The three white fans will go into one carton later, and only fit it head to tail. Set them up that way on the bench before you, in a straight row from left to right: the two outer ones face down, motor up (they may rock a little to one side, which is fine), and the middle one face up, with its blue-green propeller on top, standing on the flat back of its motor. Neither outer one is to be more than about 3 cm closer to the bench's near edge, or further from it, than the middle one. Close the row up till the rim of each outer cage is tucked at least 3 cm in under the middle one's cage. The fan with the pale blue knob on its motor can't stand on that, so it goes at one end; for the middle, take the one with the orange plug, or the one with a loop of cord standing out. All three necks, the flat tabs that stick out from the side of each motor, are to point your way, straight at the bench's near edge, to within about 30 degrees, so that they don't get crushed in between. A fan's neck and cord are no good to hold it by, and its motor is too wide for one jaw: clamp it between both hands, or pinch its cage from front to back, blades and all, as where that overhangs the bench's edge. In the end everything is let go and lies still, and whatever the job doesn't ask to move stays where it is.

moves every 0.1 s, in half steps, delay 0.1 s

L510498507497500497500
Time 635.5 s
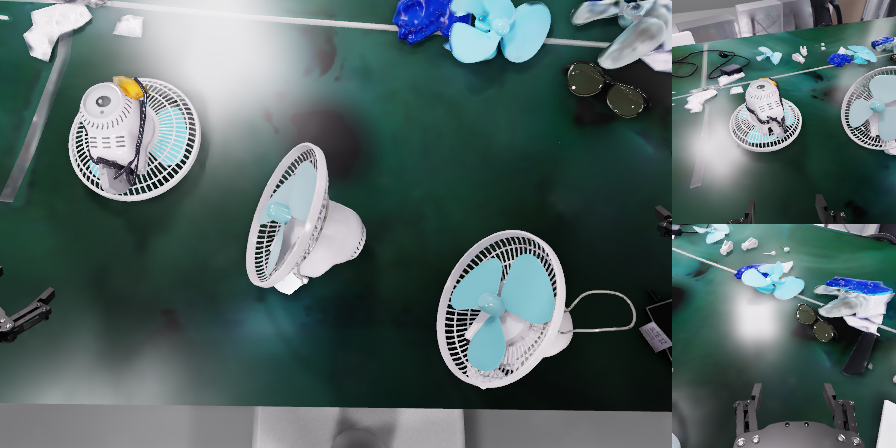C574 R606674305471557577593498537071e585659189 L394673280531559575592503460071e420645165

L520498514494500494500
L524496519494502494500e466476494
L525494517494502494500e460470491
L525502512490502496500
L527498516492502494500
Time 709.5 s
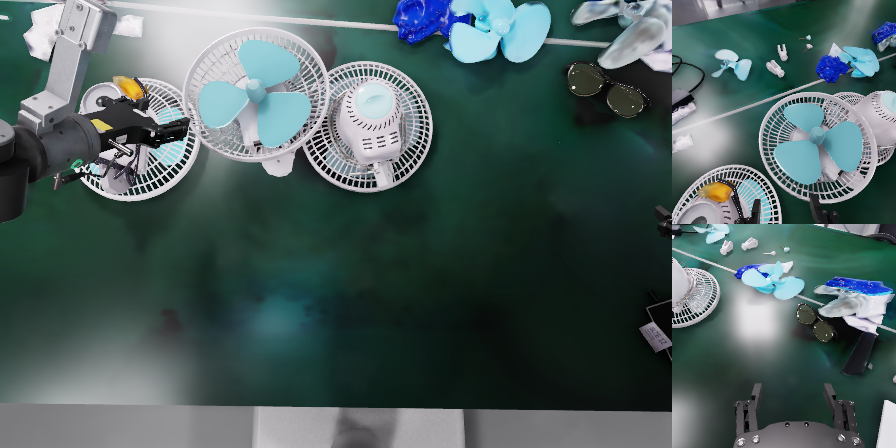C574 R606674305471557577593498537071e585659189 L435667335533575557586500449057e374600229

L466500494499506501500
L466500494499506501500
L468500493499506501500
L466500494500506500505
L466500494500506500505
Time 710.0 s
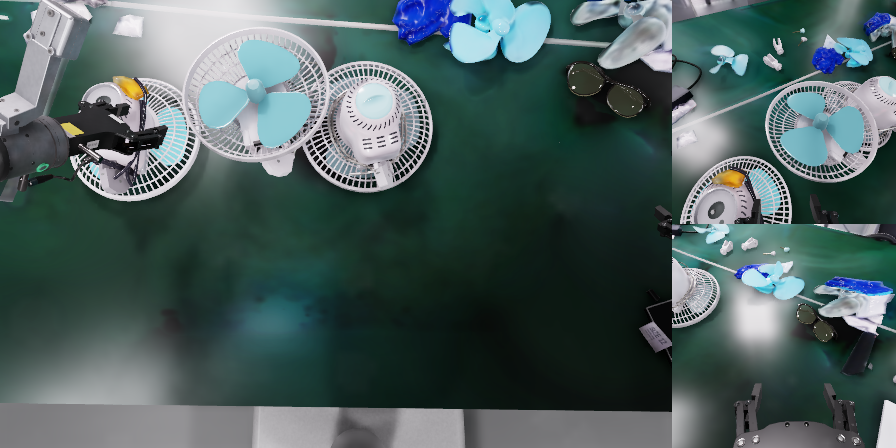C574 R606674305471557577593498537071e585659189 L428667333537576553582500443059e373599225

L466502494499506501500
L468500495499506501500
L468500495499506501500
L466500494500506503500
L466500494499506501500
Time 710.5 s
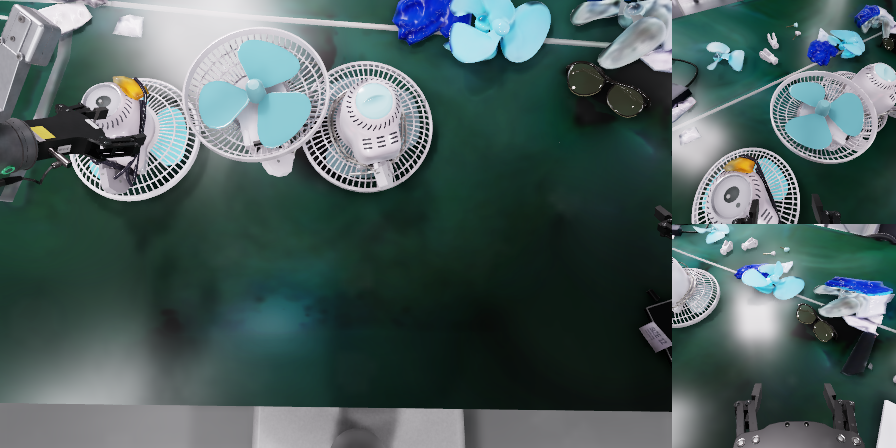C574 R606674305471557577593498537071e585659189 L421668331539577550578500438062e373598222

L468500493500506500500
L468502495500506500500
L468506495499506501500
L467508498497506503500
L467508498497508503500
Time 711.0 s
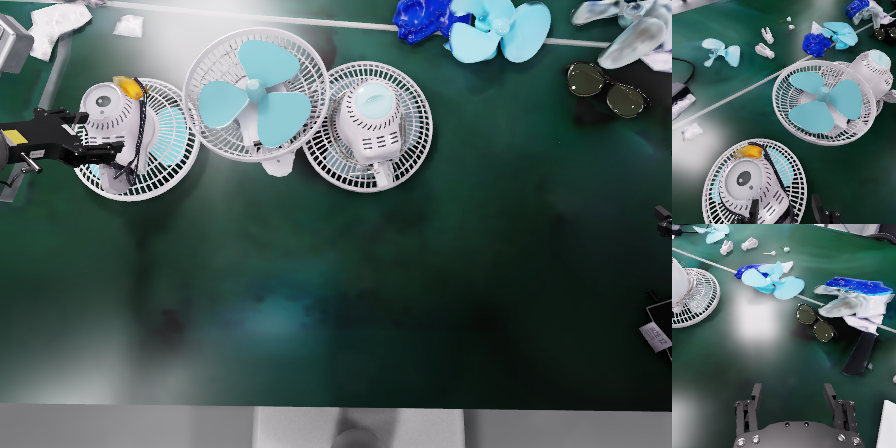C574 R606674305471557577593498537071e585659189 L413669329542578546574500433062e373598221

L469508500499508501500
L470508498499506501500
L470508498499506501500
L477506500499506501500
L477510503497506506506
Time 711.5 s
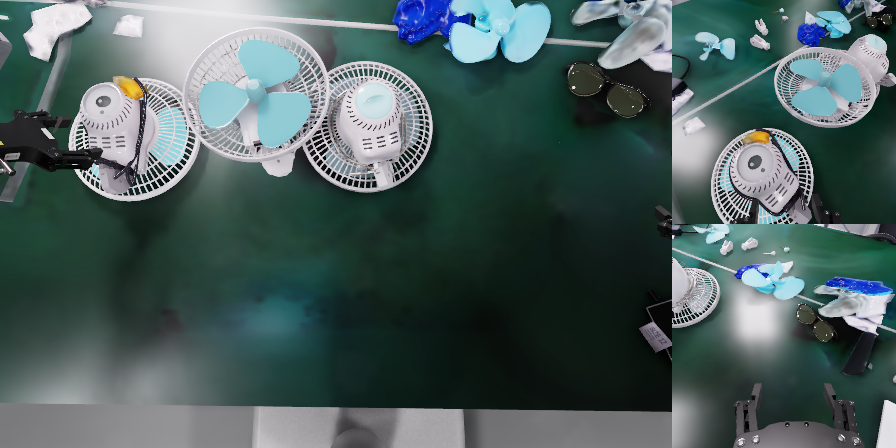C574 R606674305471557577593498537071e585659189 L406671329544579542569500428062e373598222

L477516503496508507506
L477516505496508507500
L474516505496508507500e504516518
L476516507496508507500e504518518
L477520503494508506500
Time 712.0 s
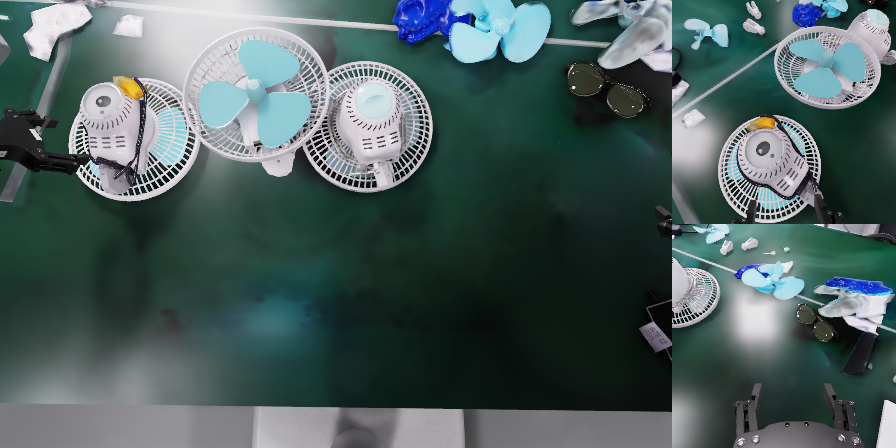C574 R606674305471557577593498537071e585659189 L400674329541584536564502423067e373600226

L480518503496508504500
L480516505497506506500
L479520507496506507500
L480520508496508507500
L480518508496508507500
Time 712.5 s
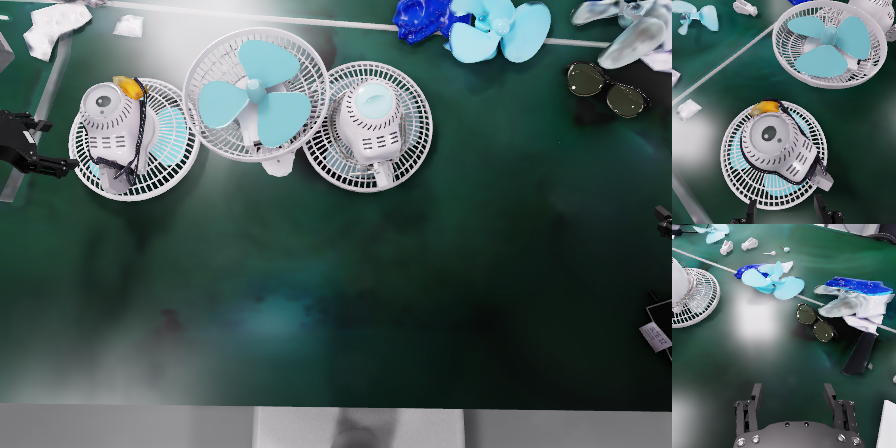C574 R606674305471557577593498537071e585659189 L395679330539587530558502419067e375602231

L480520508496508507500
L480520508496506507500
L480520508496506507500
L487512507497504503500
L487512507497506503500
